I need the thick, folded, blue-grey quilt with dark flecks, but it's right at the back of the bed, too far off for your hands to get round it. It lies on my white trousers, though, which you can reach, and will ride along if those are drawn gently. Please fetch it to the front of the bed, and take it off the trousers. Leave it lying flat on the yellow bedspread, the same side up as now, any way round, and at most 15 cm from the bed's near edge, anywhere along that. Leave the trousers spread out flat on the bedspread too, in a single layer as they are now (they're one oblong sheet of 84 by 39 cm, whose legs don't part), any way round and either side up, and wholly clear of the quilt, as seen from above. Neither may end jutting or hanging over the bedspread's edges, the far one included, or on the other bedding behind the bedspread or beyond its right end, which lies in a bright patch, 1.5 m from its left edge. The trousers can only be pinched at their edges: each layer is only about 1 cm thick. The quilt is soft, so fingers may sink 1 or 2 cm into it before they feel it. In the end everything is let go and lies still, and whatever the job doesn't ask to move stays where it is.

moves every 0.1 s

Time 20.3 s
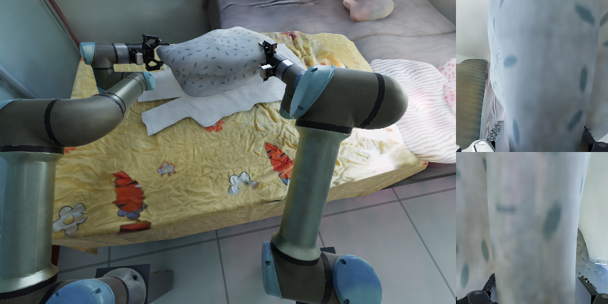C563 R542653453458522588489403519071 L441660454581533549490590457065

R500499500500500500460 L500499500500500500460
R500499500500500500460 L500500500500500500460
R500499500500500500460 L501500500500500500460
R500499500500500500460 L501499500500500500460
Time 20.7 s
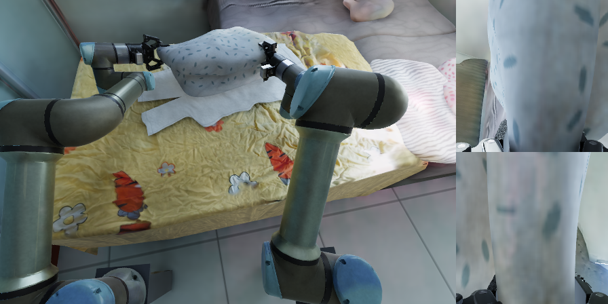C563 R542653453458522588489403519067 L441660454581533549490590457058

R500499500500500500460 L501499500500500500460
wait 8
R500498500 L501497500
R500495500 L501495500
R500489500 L500489500
R500484500 L500483500
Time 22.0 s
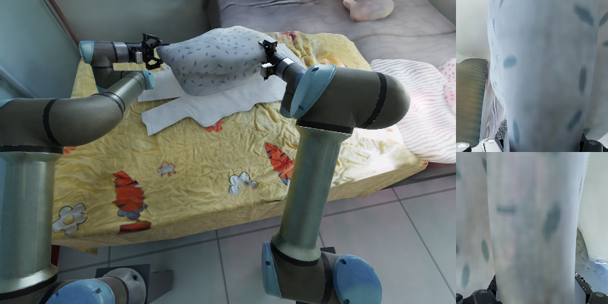C563 R542650453458523588489403520067 L441658454581533549490589456058

R500478500 L501477499
R500475500 L501473499
R500478500 L501477500
R500484500 L501483500
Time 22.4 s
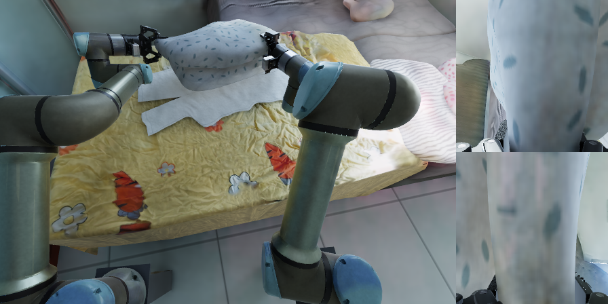C563 R542643453458523588489403520067 L441651454581533549490589456058

R500493500 L500491500
R500496500 L501494500
L501498500
L501498500
L501498500
L501498500
L501498500
L501498500
L501498500
L500498500
L501498500
L501498500
L501498500
R502499498 L503497498
R505499495 L505497496
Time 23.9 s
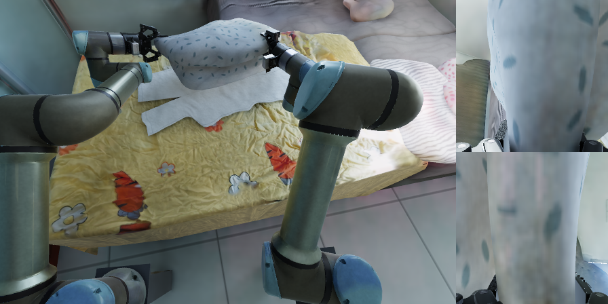C563 R542642453458523588489403520067 L442650454581533549490589456058

R511498489 L512496490
R515497484500501500490 L516496486500501500490
R522496477 L523495480500502500490
R526496472 L527495477
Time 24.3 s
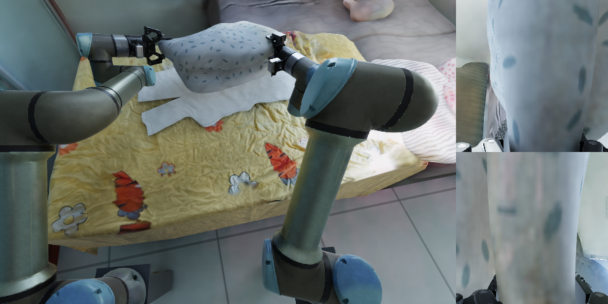C563 R547641448459523588489403520067 L446649449581533548489589456058

R533496466501501500490 L535495471501502500490
R536496462501502500490 L538495468
R540496459 L541495465501502499490
R540495458501502499490 L542495465
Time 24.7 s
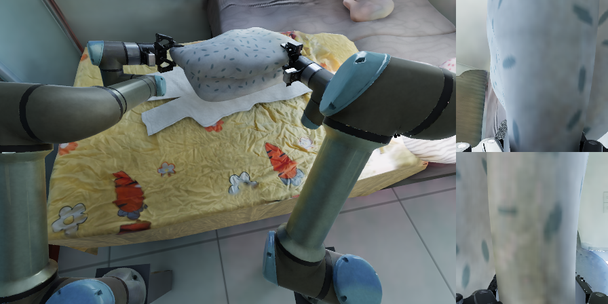C563 R562640432461523589489403520067 L462648436582533546489589456058

R540496458 L542495464501503499490
R540497458500502500490 L541495464
R540498458 L542496464500503500490
R540498458500502500490 L542496465
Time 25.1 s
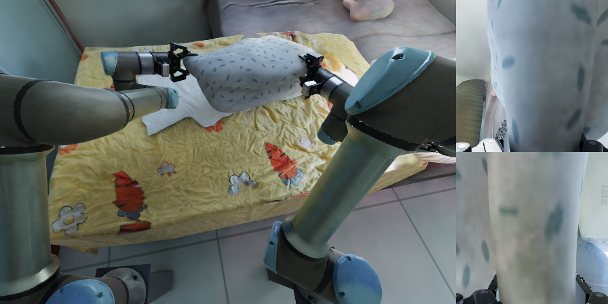C563 R577639416463523590490403520067 L477648423584533544488589457058

R540498458 L542497465501502500490
R540498458501502499490 L542497464
R540499458 L542498464501502500490
R540499458500502500490 L542497464500502499490
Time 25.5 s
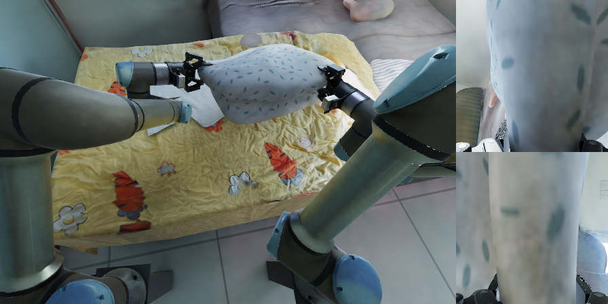C563 R592639401465523591490403520066 L492648409584533543487589457058

R540499458 L542498464500503499490
R540499458500502500490 L542498464
R540501458 L542499464501502500490
R540501458501502499490 L542499464501502500490
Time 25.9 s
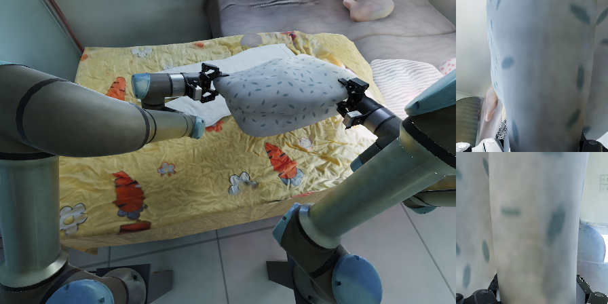C563 R607639385467523592490403521066 L507648396586532540486589457058

R538501460 L540500466
R537501462500502500490 L539500467500502499490
R531501467 L533500472
R526501472 L528500476500502500490
